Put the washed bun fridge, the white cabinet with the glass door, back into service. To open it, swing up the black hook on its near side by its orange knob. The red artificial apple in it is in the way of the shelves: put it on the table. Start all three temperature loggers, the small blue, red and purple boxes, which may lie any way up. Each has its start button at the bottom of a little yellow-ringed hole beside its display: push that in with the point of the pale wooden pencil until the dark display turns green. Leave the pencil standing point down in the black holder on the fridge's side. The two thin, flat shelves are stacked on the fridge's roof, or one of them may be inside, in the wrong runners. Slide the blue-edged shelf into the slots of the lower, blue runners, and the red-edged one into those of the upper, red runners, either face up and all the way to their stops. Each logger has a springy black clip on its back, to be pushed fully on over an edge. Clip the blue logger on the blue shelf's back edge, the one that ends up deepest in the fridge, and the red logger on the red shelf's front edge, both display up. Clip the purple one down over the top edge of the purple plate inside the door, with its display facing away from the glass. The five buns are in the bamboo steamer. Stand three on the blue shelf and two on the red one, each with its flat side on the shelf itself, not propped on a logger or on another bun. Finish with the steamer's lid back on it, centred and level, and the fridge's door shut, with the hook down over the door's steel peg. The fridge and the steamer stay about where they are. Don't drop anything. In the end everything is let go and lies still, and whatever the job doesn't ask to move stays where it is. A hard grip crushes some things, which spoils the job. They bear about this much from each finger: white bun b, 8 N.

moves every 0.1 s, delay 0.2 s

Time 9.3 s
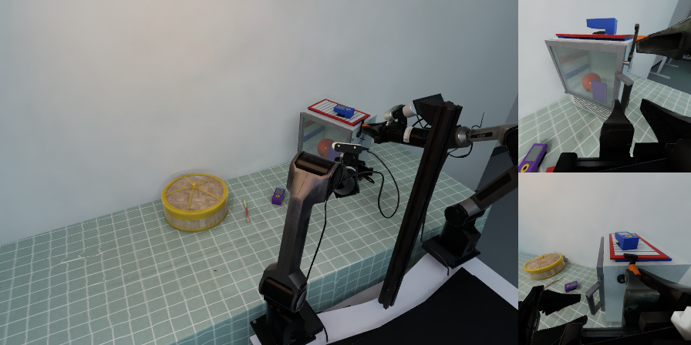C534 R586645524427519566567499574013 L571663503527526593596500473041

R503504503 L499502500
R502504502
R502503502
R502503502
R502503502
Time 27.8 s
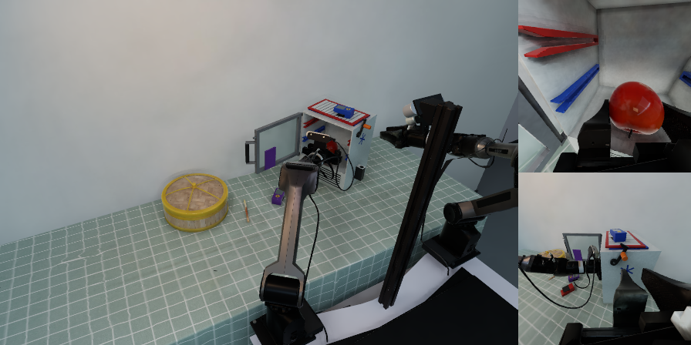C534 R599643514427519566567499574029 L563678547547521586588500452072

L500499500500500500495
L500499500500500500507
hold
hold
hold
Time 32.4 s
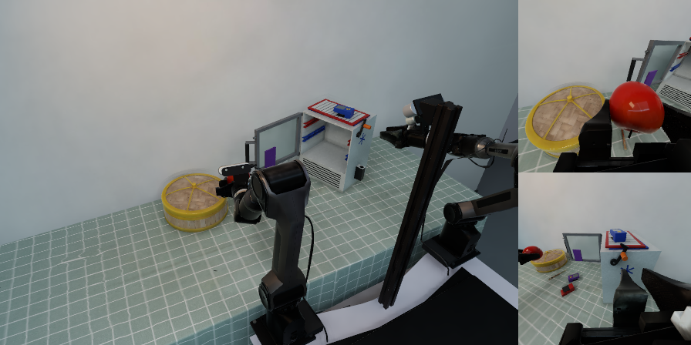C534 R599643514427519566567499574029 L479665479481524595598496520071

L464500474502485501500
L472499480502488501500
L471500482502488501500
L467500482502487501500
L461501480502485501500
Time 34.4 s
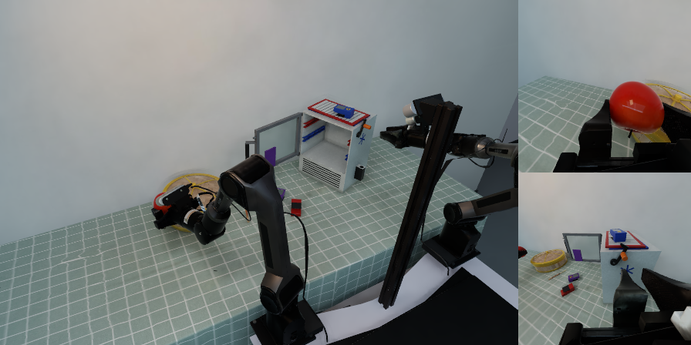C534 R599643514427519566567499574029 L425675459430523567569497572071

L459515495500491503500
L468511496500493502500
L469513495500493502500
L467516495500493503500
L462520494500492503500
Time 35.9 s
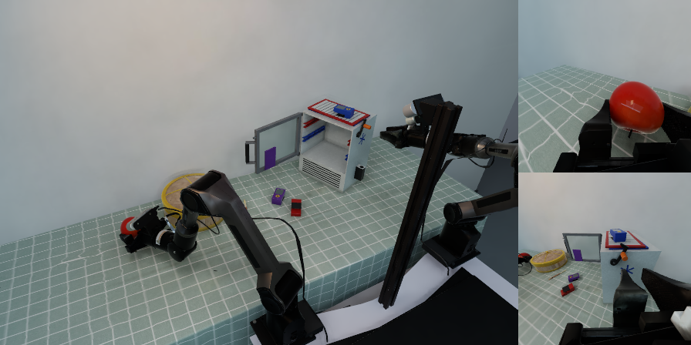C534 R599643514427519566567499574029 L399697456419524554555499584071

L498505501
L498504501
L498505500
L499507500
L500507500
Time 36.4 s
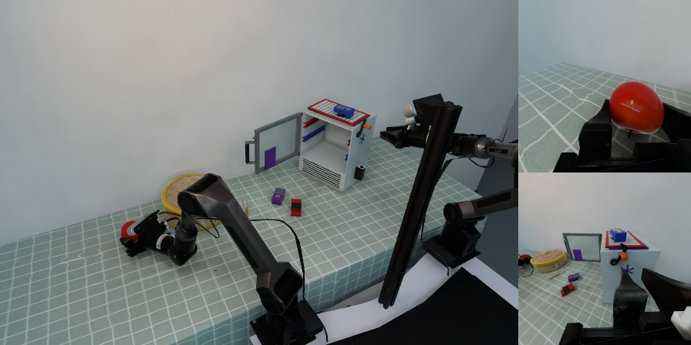C534 R599643514427519566567499574029 L399699456418522553555499584071

L500508499
L500508499
L501508499
L501508499
L501508498
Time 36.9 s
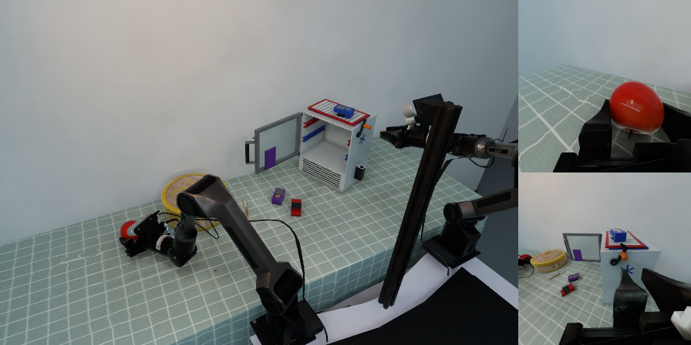C534 R599643514427519566567499574029 L398699456418520554555499584071

L501508498499500499528
L501507498499500499528
L501503499499500499516
L501497501
L500496501
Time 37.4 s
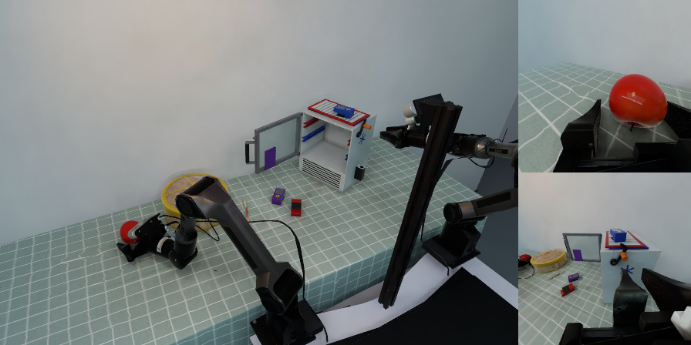C534 R599643514427519566567499574029 L399702455418522553554500584098

L500496500
L500496500
L500496500
L500497500
hold
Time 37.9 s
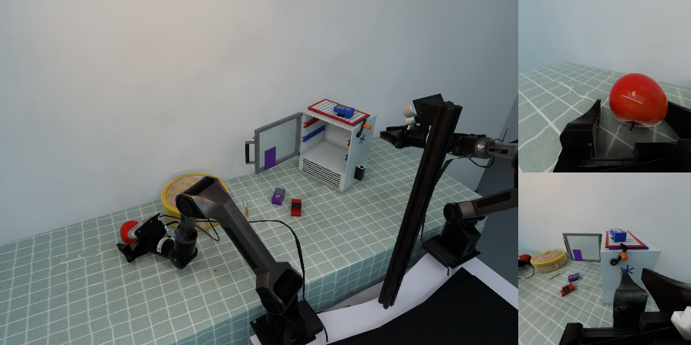C534 R599643514427519566567499574029 L399702455418522553554500584098

hold
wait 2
L507489494
L514478488
L521464484
L524455483
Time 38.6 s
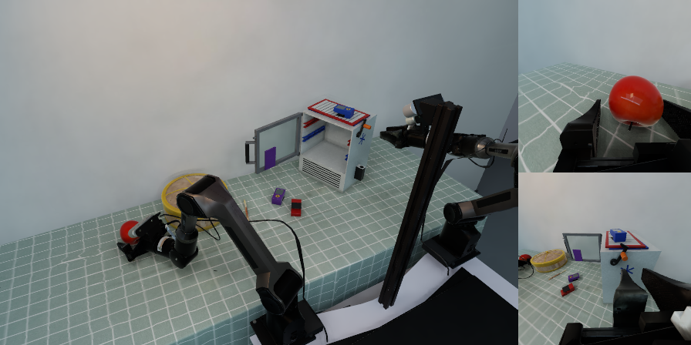C534 R599643514427519566567499574029 L401699454418522553554500584098

L515454498499502500500
L506457513499503499500
L496470529497505497495
L491480538496505496495
L487485543496506496494
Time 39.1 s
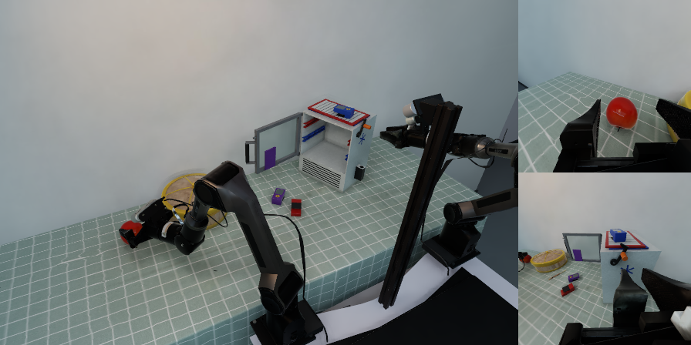C534 R599643514427519566567499574029 L406681454419523554556500583096

L491491531497504497494
L494491531496504496494
L497492535495505495494
L497490541494506493494
L498493531495504495494
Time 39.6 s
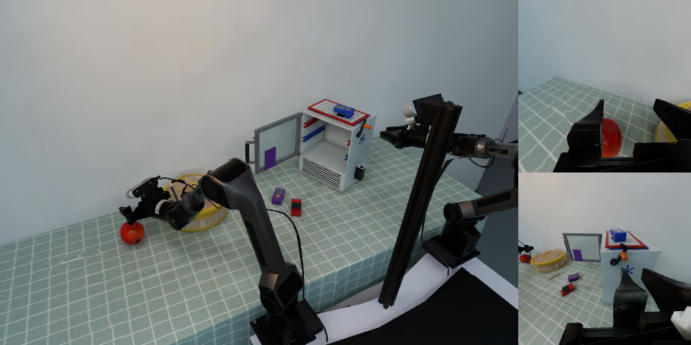C534 R599643514427519566567499574029 L402675468425530558561501579085

L504496530494505493494
L510498533492506491494
L514496537491507490494
L522496537488508489494
L529499533487508487494
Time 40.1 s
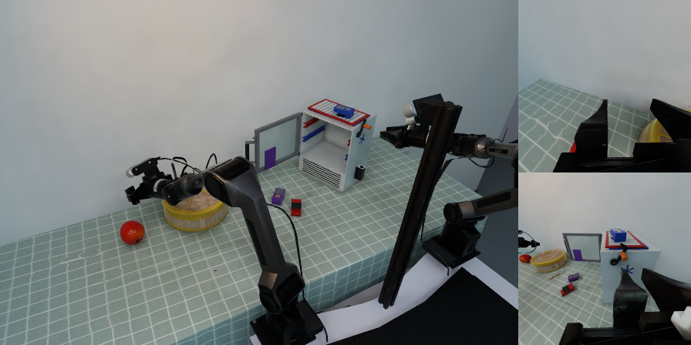C534 R599643514427519566567499574029 L405671482433542561568501573074

L525502524489506489494
L529504517488506489494
L534503514486506488494
L527502510489505490494
L532501507489506490494
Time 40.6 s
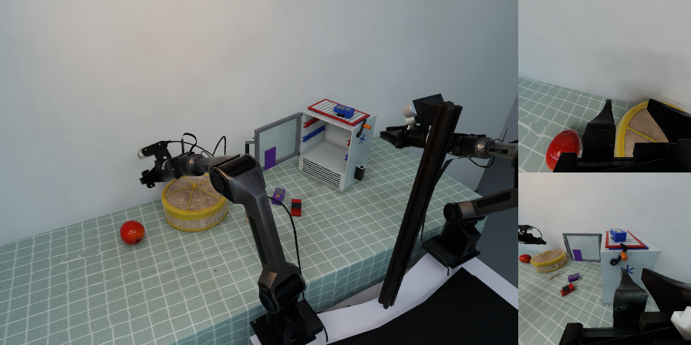C534 R599643514427519566567499574029 L416671492448562558575501566064

L536501504488506490494
L530499502490505492494
L532499500490506492494
L531499497490506492494
L531499496489505492494
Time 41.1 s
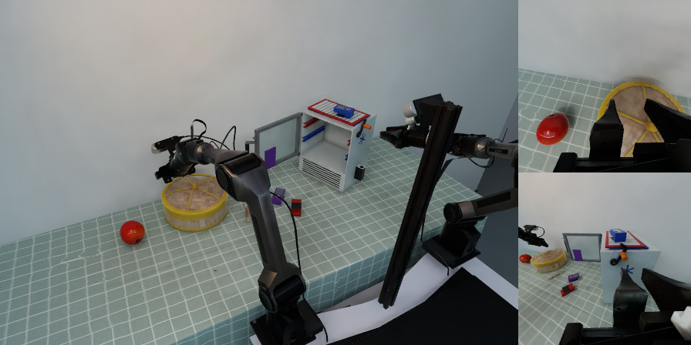C534 R599643514427519566567499574029 L429672493462578550580501560053

L521498498493503495494
L517497498495503496494
L514497497495503497494
L514497497495503497500
L514497498496502497500
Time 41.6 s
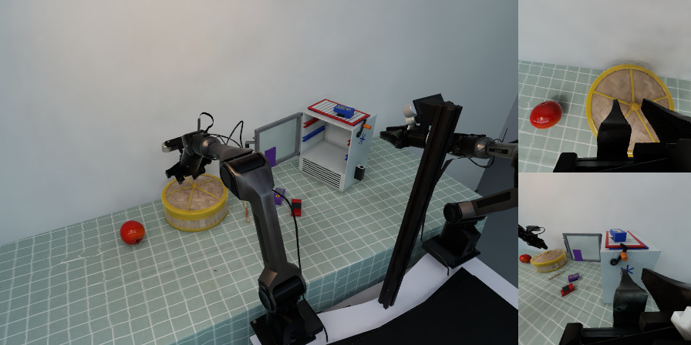C534 R599643514427519566567499574029 L439673491471586542583500556042

L512496499497502497500
L510496499498502498500
L509496499498502498500
L509496500498502498500
L510497500497502498500
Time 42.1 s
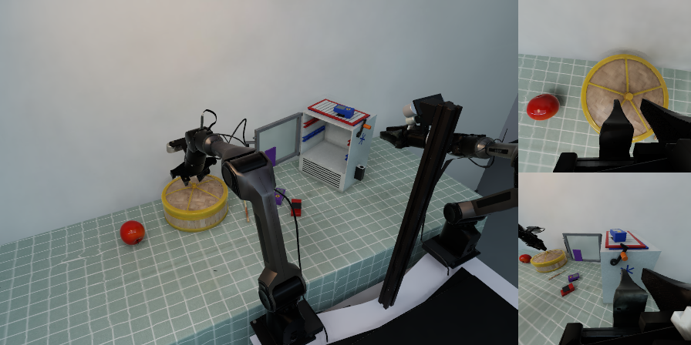C534 R599643514427519566567499574029 L443673489476589538584500554041

L507496501
L504496502
L501496502
L500496502
L500497502
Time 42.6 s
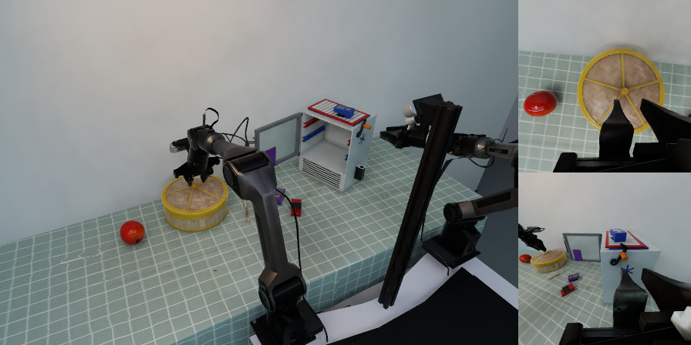C534 R599643514427519566567499574029 L446673489478591535585500552041

L500498501
hold
hold
hold
L497506505
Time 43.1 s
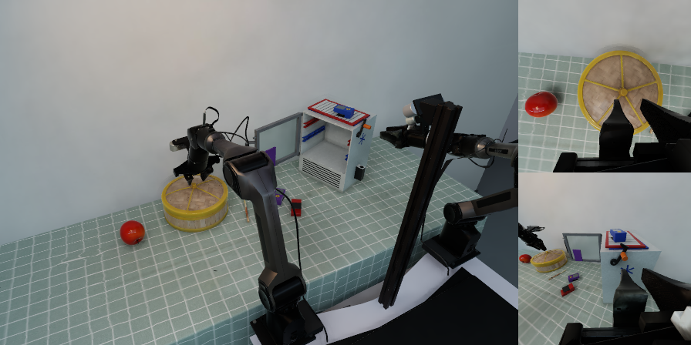C534 R599643514427519566567499574029 L446673489478591536585500552041

L495511508
L495512508
L496515508
L496515508
L495513508
L495510507
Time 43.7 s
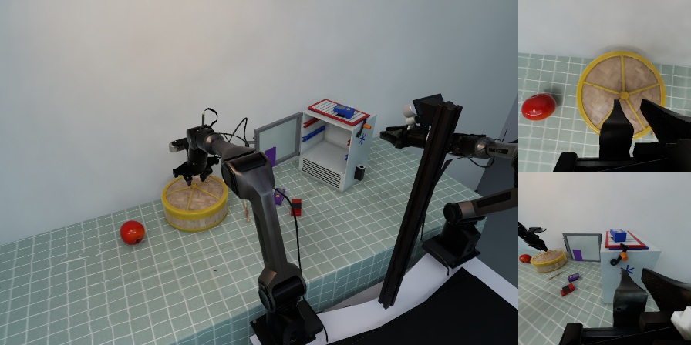C534 R599643514427519566567499574029 L445676491479591535585500552041

L496510507
L496510507
L496512507
L496510506
L497508505
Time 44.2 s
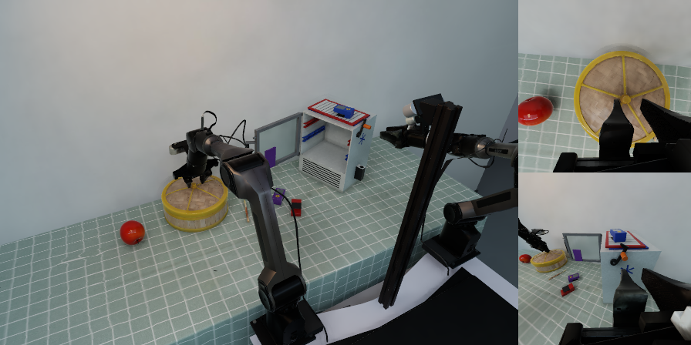C534 R599643514427519566567499574029 L444678493479591535585500552041

L497507504
L497505504
L497505503
L498505503
L498504503
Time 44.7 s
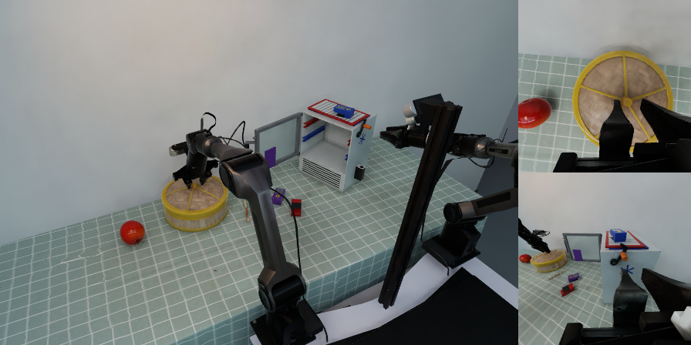C534 R599643514427519566567499574029 L444680493479591535585500552041

L498504502501500500492
L499503501501500500492
L499502500500500500485
L500502499500500500485
L500502498499499499485
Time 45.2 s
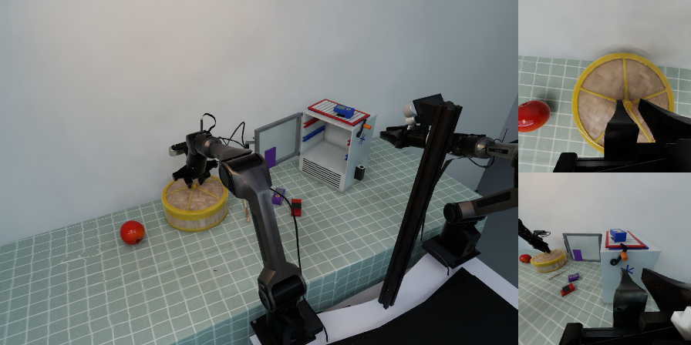C534 R599643514427519566567499574029 L443680494478590537585500552028

L500502498499500499487
L500501499500500500490
L501501499500500500491
L501501499500500500495
L501501499500500500495
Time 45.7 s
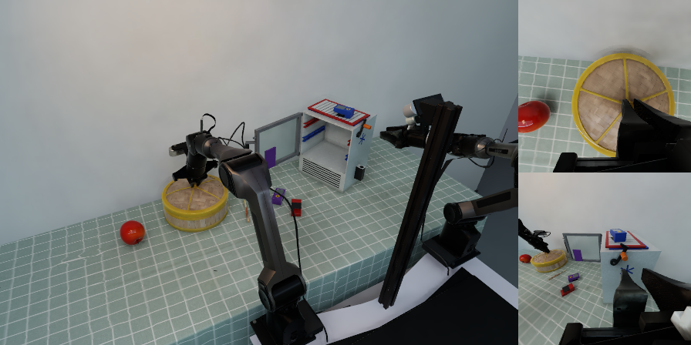C534 R599643514427519566567499574029 L443680494478590537585500552013

L501501499500500500495
hold
hold
hold
hold
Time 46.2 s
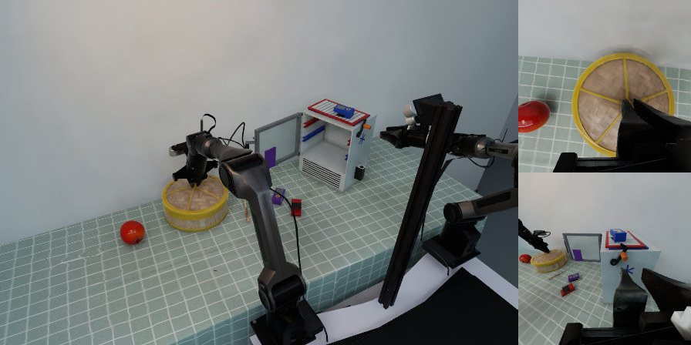C534 R599643514427519566567499574029 L443680494478590537585500552013

L499492498
L498483497499499499490
L498482483499496499490
L498482469500494500490
L496484464501493501490
L493485462502491502490
L492485464503491503490
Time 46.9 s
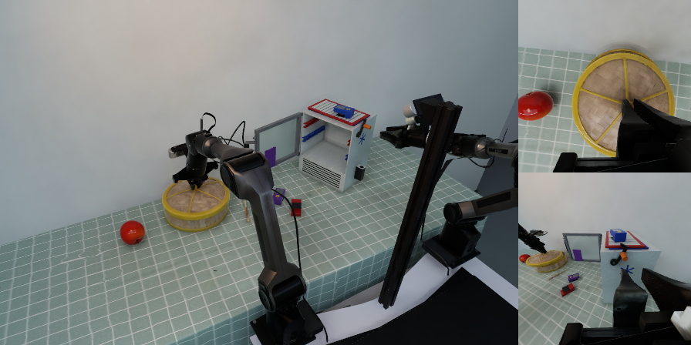C534 R599643514427519566567499574029 L445679485480592532583499555013

L492487461503491503490
L492488473503493503490
L492489472503493503490
L492489468503492503490
L491488462503491504490
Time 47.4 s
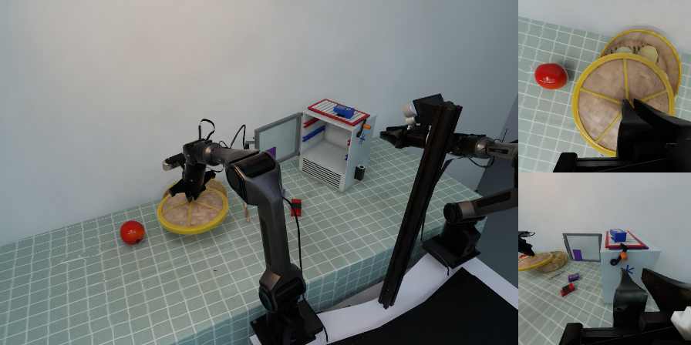C534 R599643514427519566567499574029 L444678471477593530577499564013

L491488474503494504490
L491488474503494504490
L491488470503493504490
L491489462503492504490
L492489473502494504490
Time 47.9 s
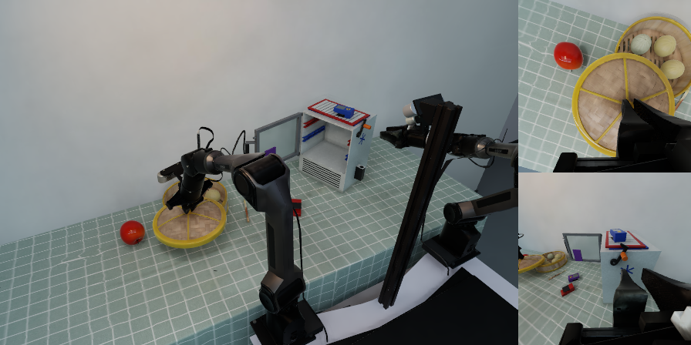C534 R599643514427519566567499574029 L444678456474592527570499571013

L493490472502494503490
L493490469502494504490
L492491462502492504490
L492491474503494504490
L492501479503495503490
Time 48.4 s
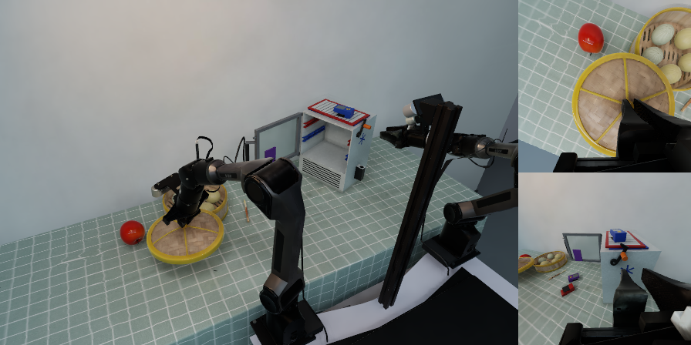C534 R599643514427519566567499574029 L443678440470592524562500578013

L493512480503496503490
L493513483502496504490
L493517491502498504490
L492516499503499504490
L491517503503500504490
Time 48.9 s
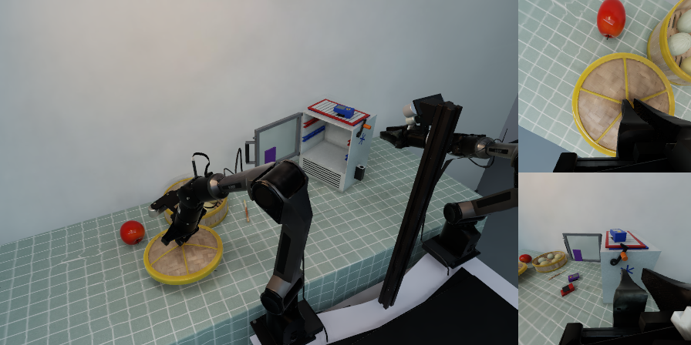C534 R599643514427519566567499574029 L443685431469593522557499582013

L492513504502500503490
L493510504502500503490
L493508503501500503490
L493508504501500503490
L493507504
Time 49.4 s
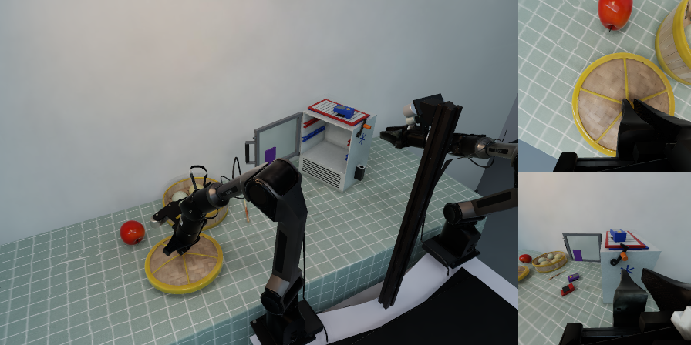C534 R599643514427519566567499574029 L443692431468592523557499582013

L493505504
L494504503
L494504503
L494504504
L495503503
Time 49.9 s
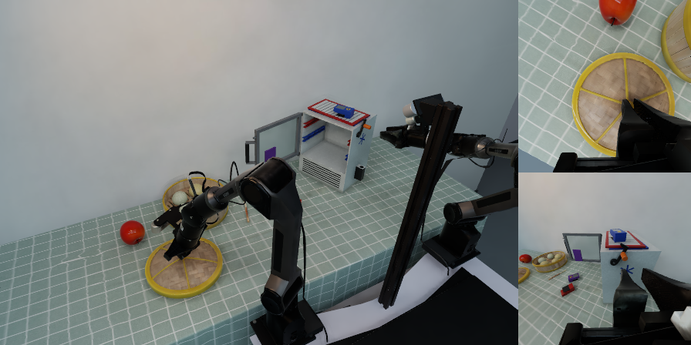C534 R599643514427519566567499574029 L442696431467591523557500582013

L496503502
L497503502
L497502502
L497502502
L498502502
L498502501500500500522
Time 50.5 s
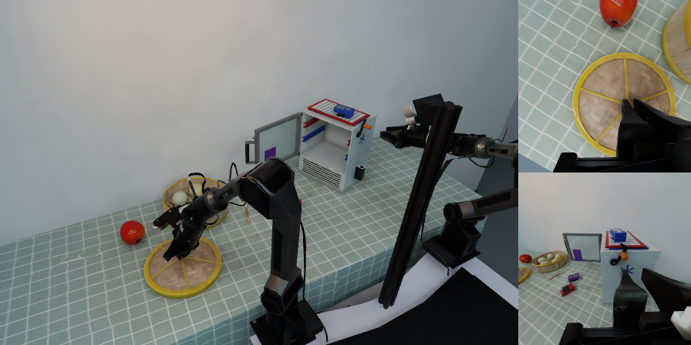C534 R599643514427519566567499574029 L442696431466591524557500582013

L499502501500500500522
L500501501500500500516
L499497501
L499496501
L499497501
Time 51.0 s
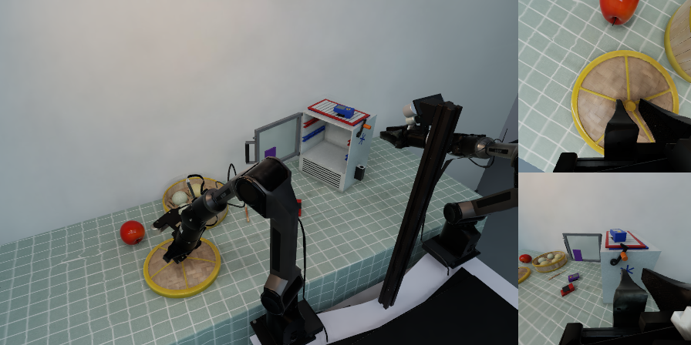C534 R599643514427519566567499574029 L441698431466591524557500582034

L500497501
L500497501
L500497501
L500498500
hold
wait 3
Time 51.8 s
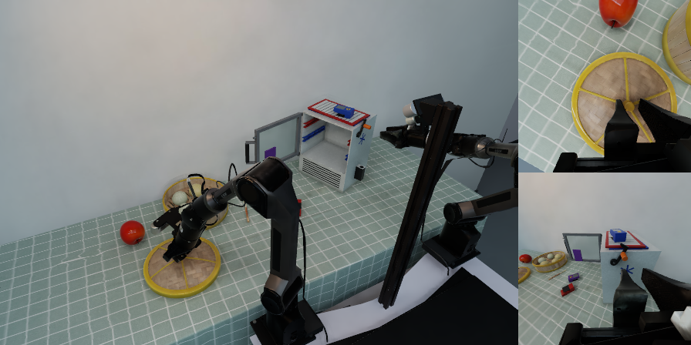C534 R599643514427519566567499574029 L441697431465591524557500582034

R505491511503505500500 L502495498
R511482522507509499500 L503489496
R513478526508511499500 L504487495
R516478529508513498512 L507488493
R519478531507515498512 L508487493
R519482530506514498506 L507488493
R521484532503515497500 L505493494
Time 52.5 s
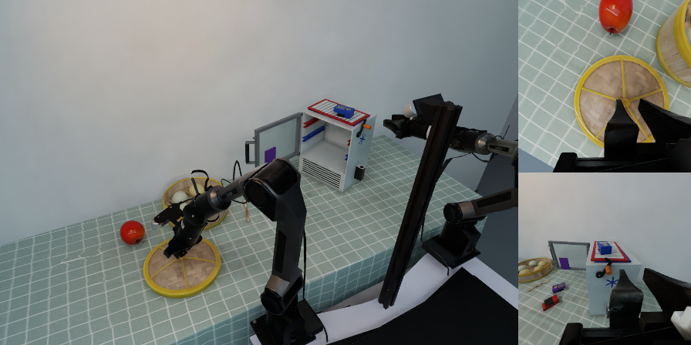C534 R604633523438511578577490563040 L443692431464590526557500582034

R522485533502516496500 L502497496
R520488529500515496500 L501499497
R520492530496516494507 L500500497
R521495534491517493507 L500500497
R522496534488518491510 L500500497
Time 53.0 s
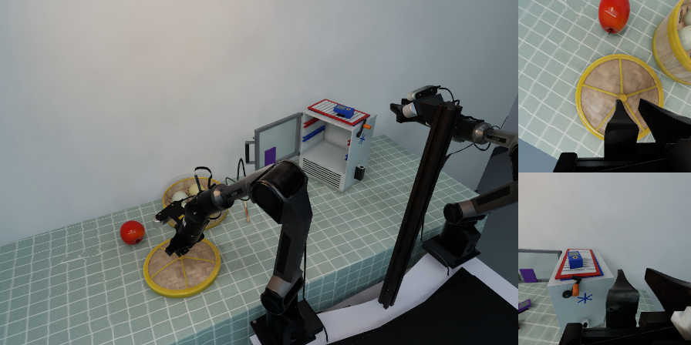C534 R613627536457511590588484544044 L444690430465590525557499582034

R523499531486518491508 L500500498
R518504524483515491511
R513508519481513492507
R497515508478504493512 L498499500
R485519500477497495510
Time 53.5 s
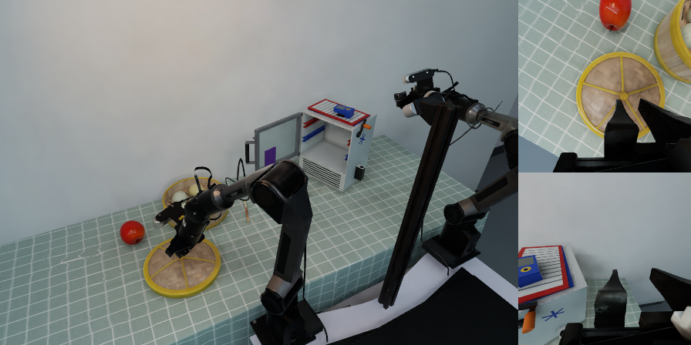C534 R621624548481531593594479526060 L444690429466591524557500582034

R472520492478489496505
R465519488479485497500
R460514484482482499500
R457511481484480500500
R456506479486478501500
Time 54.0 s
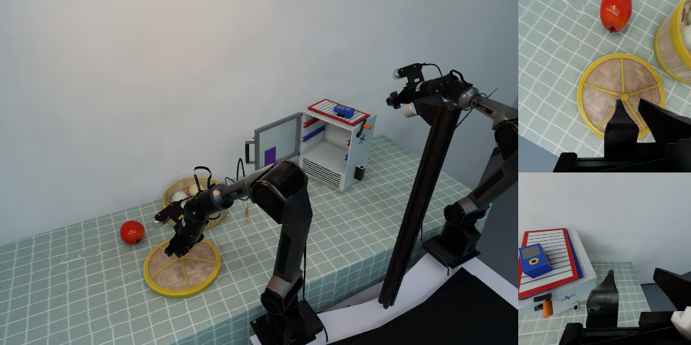C534 R613629546475556579590483541069 L444690429465591524557500582034

R456503477488477502500
R456499476491476502500
R457497475492476503500
R470498483495483502500
R473498484496484502500
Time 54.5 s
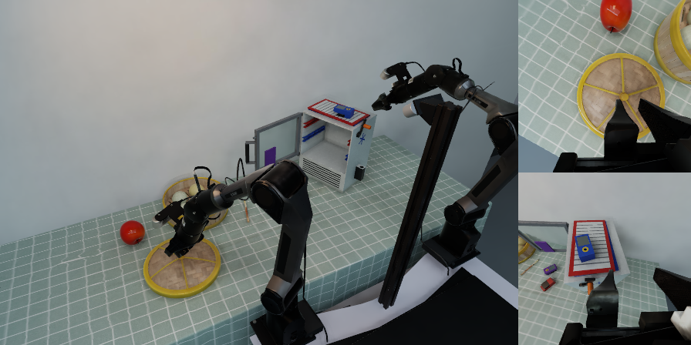C534 R597629537452566558573494568069 L444690429465591524557500582034

R475497484497485503500
R475496484497485503500
R481497488498489502500
R483502494498492501500
R484506498498495501500
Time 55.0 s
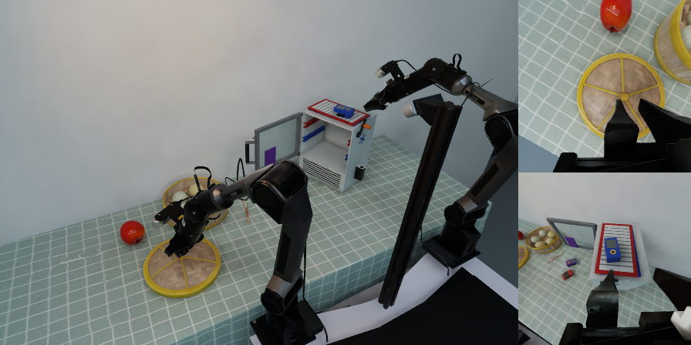C534 R588626531440565546560498580069 L444690429465591524557500582034

R484509500498496501500
R486508501499496501500
R487506503500497501500
R488507503
R488507503500498501500
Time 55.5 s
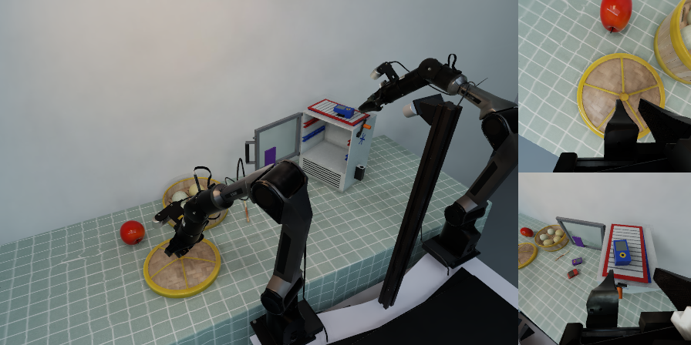C534 R584628531437566542556500583069 L444690429465591524557500582034

R489507502
R492506502
R494506501
R495506500
R496505500
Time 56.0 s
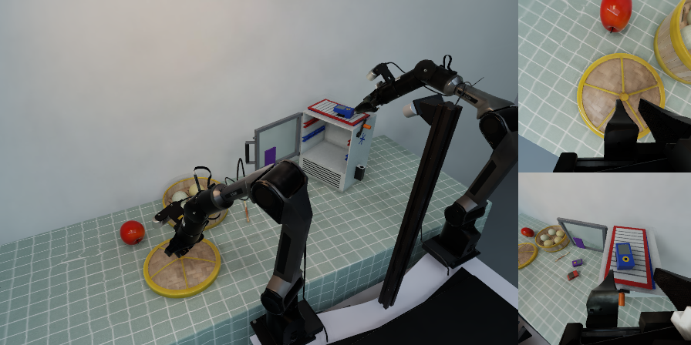C534 R581629532437565542555499584069 L444690429465591524557500582034

R496505500
R496505500
R497505500
R498504500
R499502500
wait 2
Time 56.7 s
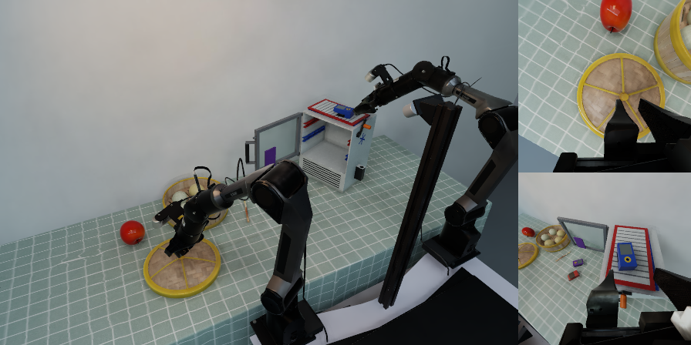C534 R580630532436565541554500584069 L444690429465591524557500582034

hold
R495505503
R491510507499499500500
R488513509
R489512508
R491509507
R495504504
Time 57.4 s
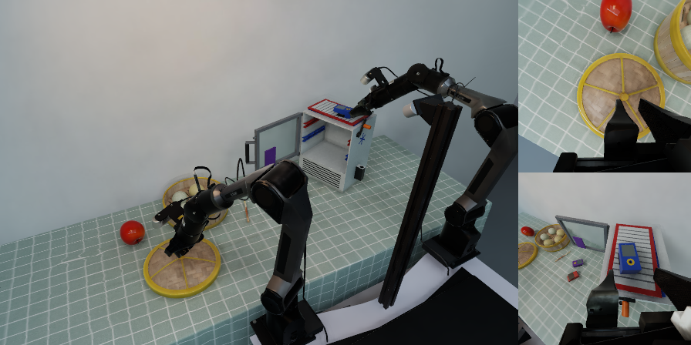C534 R577634534436566540553501585069 L444690429465591524557500582034

R496503503
R496504503
R495505504
R495506504
R496504503
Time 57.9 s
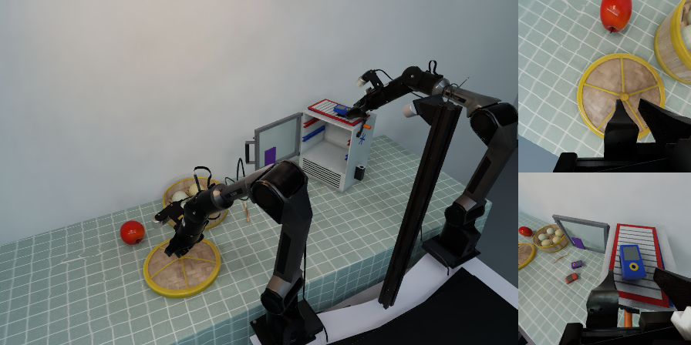C534 R575636535436565540553501585069 L444690429465591524557500582034

R497503502
R498502502
R499501501
hold
hold
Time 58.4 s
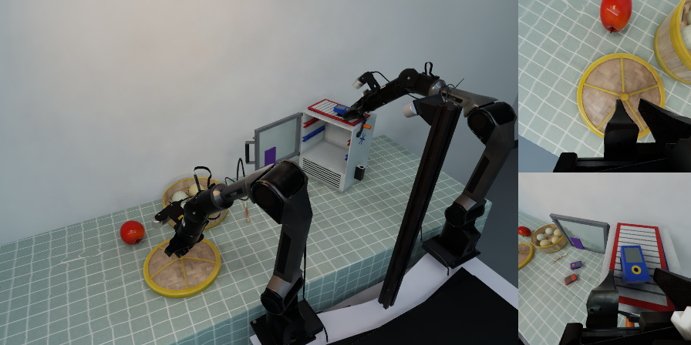C534 R573638537436565540553501584069 L444690429465591524557500582034

hold
R500499500501500500460
R500499500501500500460
R500499500500500500460
R500499500500500500465
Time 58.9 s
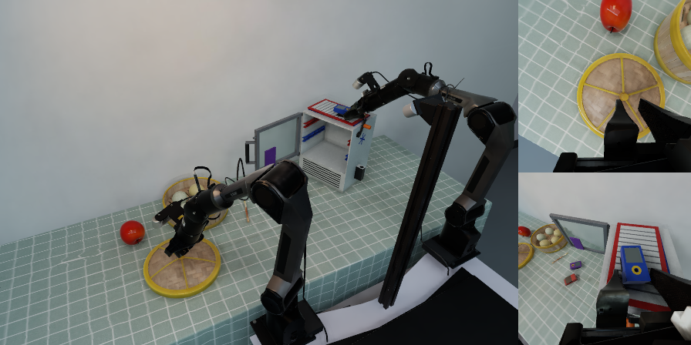C534 R573638537436565540553501584035 L444690429465591524557500582034

R500499500500500500467
R500499500500500500467
R500499500500500500467
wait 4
R503492499 L506499514500505499506
R505484497 L513499528499509499506
R508478497 L519499538499513498500
